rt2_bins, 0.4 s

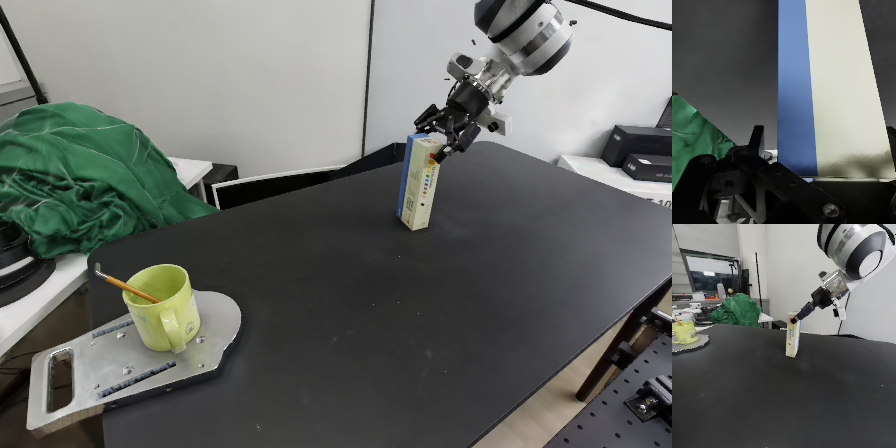R 633 -168 172, 9 70 -71, -99 13 0, 88. Camera 127 380 471, 69 -46 -56, -54 -84 2

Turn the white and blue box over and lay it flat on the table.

0 128 128 128 128 128 127 127
